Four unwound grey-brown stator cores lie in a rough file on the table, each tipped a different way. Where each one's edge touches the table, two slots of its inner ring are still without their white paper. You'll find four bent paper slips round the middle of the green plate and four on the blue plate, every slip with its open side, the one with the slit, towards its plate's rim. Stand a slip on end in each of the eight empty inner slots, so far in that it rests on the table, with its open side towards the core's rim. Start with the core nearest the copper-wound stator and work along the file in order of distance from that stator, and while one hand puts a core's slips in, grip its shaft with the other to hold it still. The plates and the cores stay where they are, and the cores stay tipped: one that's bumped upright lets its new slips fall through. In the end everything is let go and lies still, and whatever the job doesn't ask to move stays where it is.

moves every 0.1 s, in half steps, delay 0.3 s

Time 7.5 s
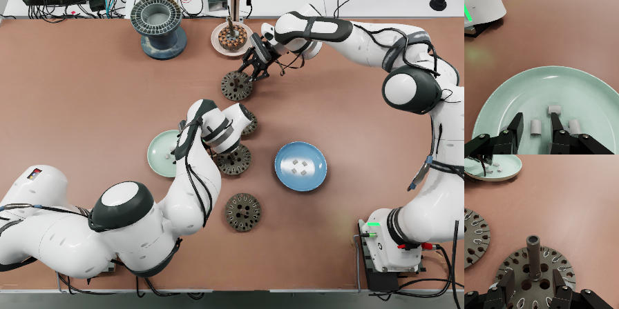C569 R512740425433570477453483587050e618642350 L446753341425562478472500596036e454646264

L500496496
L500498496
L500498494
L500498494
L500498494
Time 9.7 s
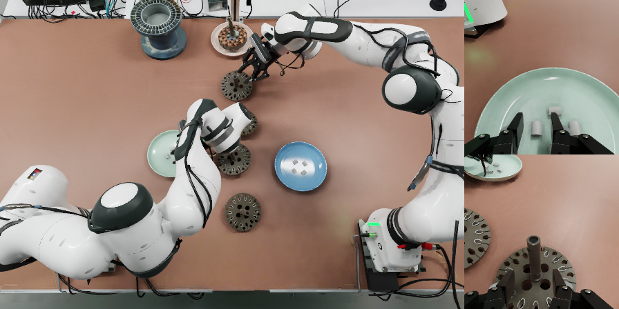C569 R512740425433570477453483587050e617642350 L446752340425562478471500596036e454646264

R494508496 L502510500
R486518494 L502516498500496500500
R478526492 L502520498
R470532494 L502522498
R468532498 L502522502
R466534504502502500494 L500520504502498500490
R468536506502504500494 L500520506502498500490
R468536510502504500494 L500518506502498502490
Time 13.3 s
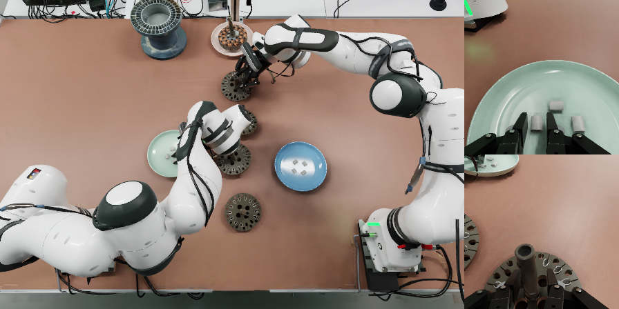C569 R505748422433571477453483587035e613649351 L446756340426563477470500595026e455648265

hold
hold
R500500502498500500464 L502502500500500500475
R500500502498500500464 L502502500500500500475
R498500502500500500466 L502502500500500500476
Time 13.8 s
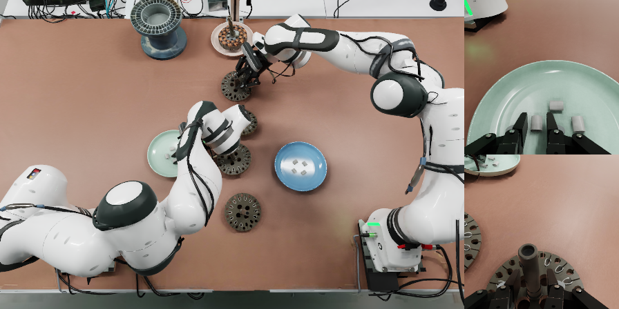C569 R505748422433571477453484587035e613648350 L446756340426563477470500595026e455648265

R498500502500500500482 L498502502500500500493
R498500504500500502482 L498502500500500500493
R498500504500500502482 L498502500500500500493
R498500504
R498500504
R498500504
R498500504
R498502504 L498484500
R498504504 L498466500
R498504504 L500448504498502492493
R498504504 L504430506494506482493
R498504504 L512424512490512470493
R498504504 L518426512484516458493
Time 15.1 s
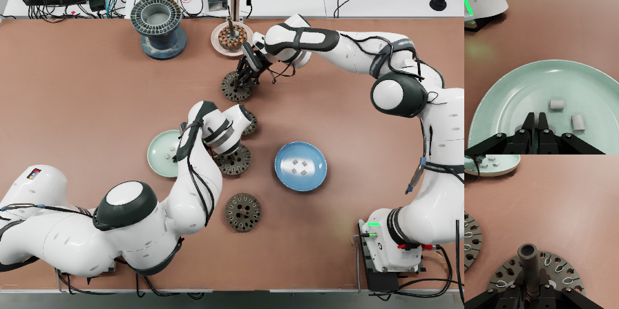C569 R505748422434571477453484587018e613648351 L446756340426563477470500595008e454648265

R498504504 L524434516482518448493
R498504504 L526442518478520444493
R498504504 L530450526478520442493
R498504502 L536458530478522444493
R498504502 L542464538480524444493
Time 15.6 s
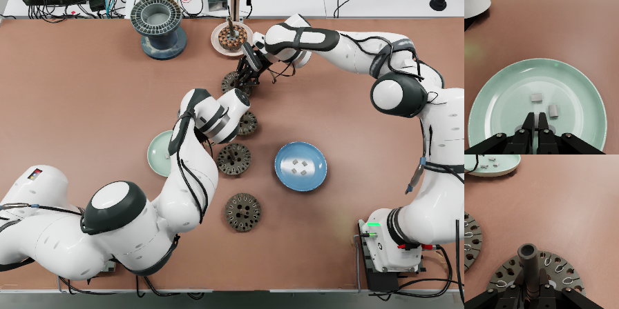C569 R505748422433571477453484587018e613648351 L451747350435574482479505598008e452641265

R496504502 L546468546482524444493
R496504502 L548470552484524444493
R496504502 L550472554486526446493
R496504502 L538476532488520458493
R496504502 L544478534490520460493
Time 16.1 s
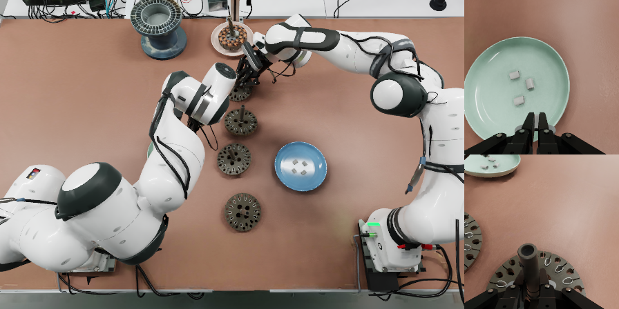C569 R506748422433571476453485587018e613648351 L459742362458590485497515599008e448630270

R496504502 L554478538490522458493
R496504502 L550480532492520464493
R498504502 L554478542494522460493
R498504502 L558476550494524458493
R498504502 L554476540494522462493
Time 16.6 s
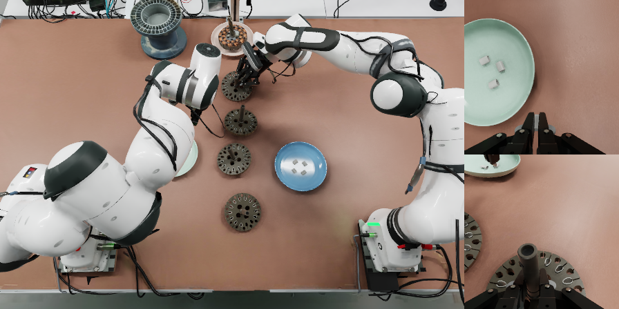C569 R505748422433570476453484587018e613648351 L466740373478597487513516598008e445625279

R498504502 L556474546496522460493
R498504502 L562474552498524458493
R498504502 L556472542500522462493
R498504502 L558474548500524460493
R498504502 L564472554502526458493
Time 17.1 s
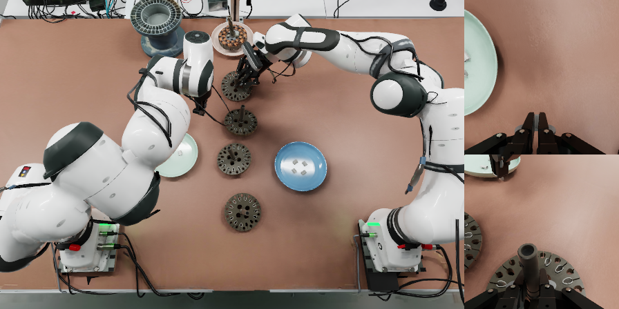C569 R505748422433570476453484587018e613648351 L474741384495599488527512595008e443624288

R498504502 L558472544502522462493
R498504502 L560472552506522460493
R498504502 L564474558508524458493
R498504502 L556472546508522464493
R498504502 L556478552510522462493
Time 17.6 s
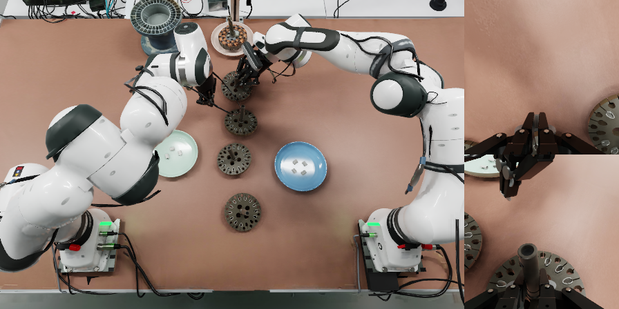C569 R505748422433570476453484587018e613648351 L482742395514598490541504591008e441625298

R498504502 L558482558512524462493
R498504502 L550482548512520468493
R498504502 L548490548512518470493
R498504502 L546494546514518472493
R498504502 L544492540514516476493
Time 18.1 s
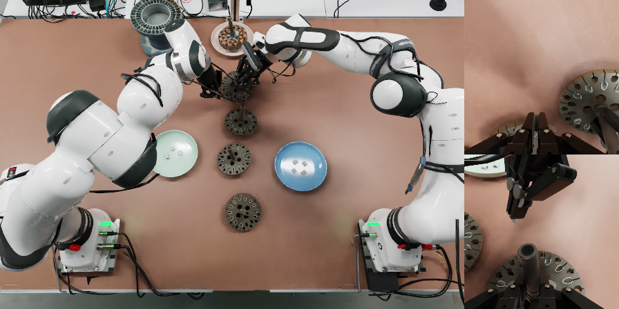C569 R505748422433570476453484587018e613648351 L490743404534594492550490586008e439627306

R498504502 L538494534512514480493
R498504502 L536492530512512484493
R498504502 L534488528510510486493
R498504502 L532486524510510486493
R498504502 L530484522508508490493
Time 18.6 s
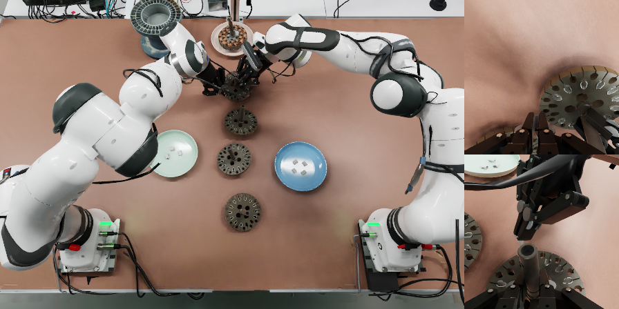C569 R505748422433570476453484587018e613648351 L494747410546589493554478581008e438631313

R498504502 L528484520508506492493
R498504500 L526482520506506494493
R498504500 L526482518506504494493
R498504500 L524478518506504494493
R498504500 L524474516506504494493
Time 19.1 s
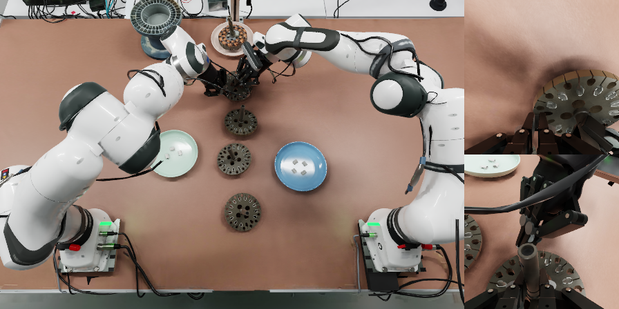C569 R505748422433570476453484587018e613649351 L496751412549587493555475580008e438635316

R498504500 L522468514506504494493
R498504500 L520468512506504494493
L520468512506504494493
L520468512506504494493
L518470510506504494493
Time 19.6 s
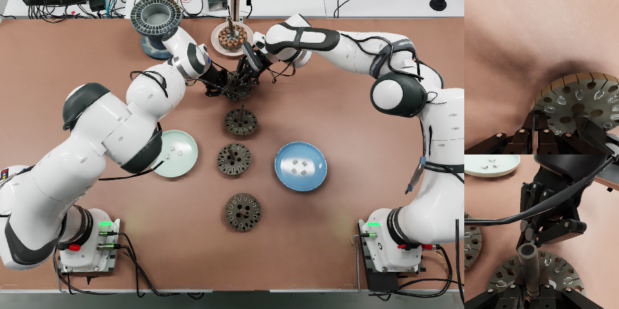C569 R505748422433570477453484587018e613649351 L497753413549587494555475579008e438636316

L512476506504502494493
L506482500
L500488496
L498490494
L498490494
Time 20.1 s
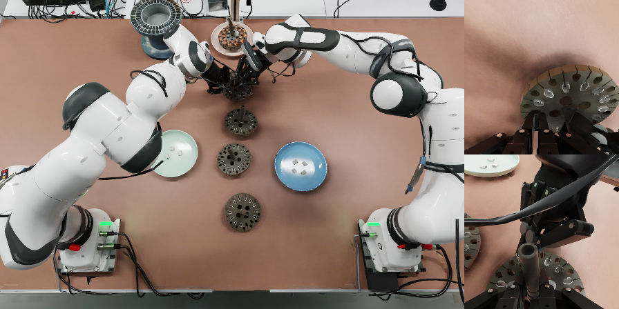C569 R505748422433570477453484587018e613649351 L499750415550586495556471578008e438636317

L498494492
L496496492
L494500492
L494502492
L494502494
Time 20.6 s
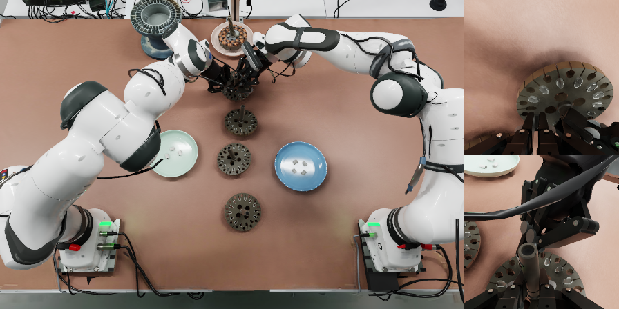C569 R505748422433570477453484587018e613649351 L500749415552586496556470578008e438636317

L496502496
hold
hold
hold
hold
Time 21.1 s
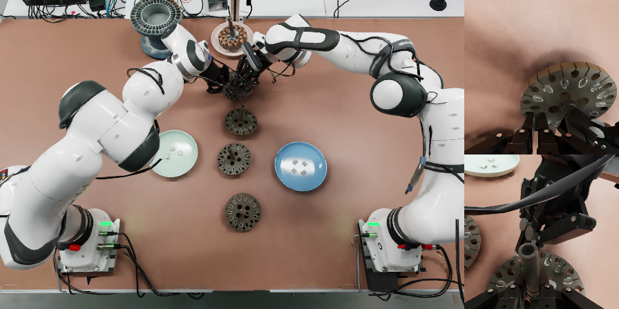C569 R505748422433570477453484587018e613649351 L499749414552585495555471578008e437635317

L500506498502500504493
L498512496504498508493
L498516496502498508493
L498518498502500506493
L496516502
L494516508
L494516510
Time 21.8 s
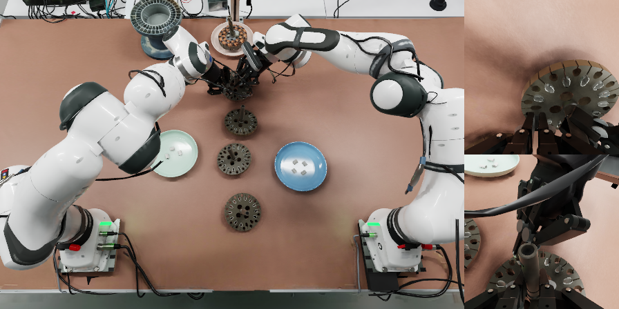C569 R505748422433570477453484587018e613649351 L500750413551586497556470577008e438635316

L494516510
L496516510
L496516510
L496516510
L496516510
L496516510
L498516510
L500512512
L504506512
L506502512
L506502508
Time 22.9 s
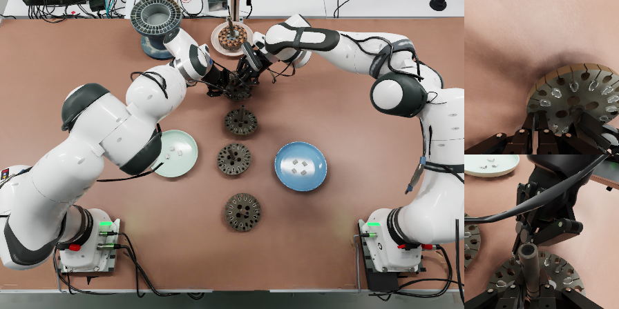C569 R505748422433570477453484587018e613649351 L499752413549587496556471578008e439636315

L504504504
R500504498 L502504502
R500504498 L502504500
R500504498 L502502498
R500504498
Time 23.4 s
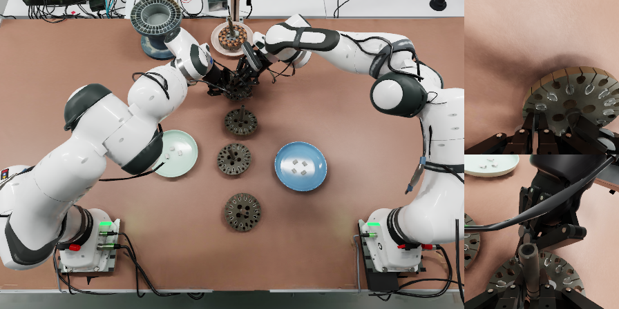C569 R505748423433570477453483587018e613649351 L499753414549587497557471577008e439637316

R500504498 L502500498
R500504498
R500504498
R500504498
R500504498
R500504498
R500504498
R500504498
R500504498
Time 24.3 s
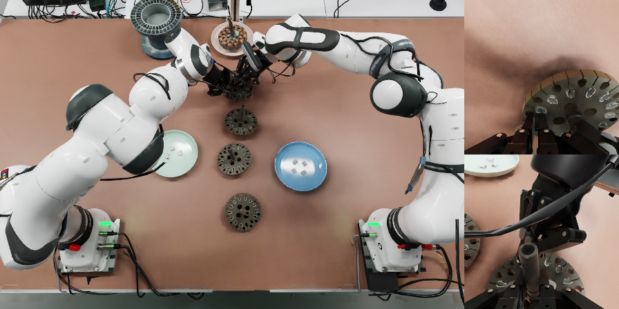C569 R505748423433570477453483587018e613649351 L499754415549587497557471577008e439638316

R500504498 L502500498498498500514
R500504498 L500500498500500500513
R500504498 L500500498500500500513
R500504498 L500502496
R500504498
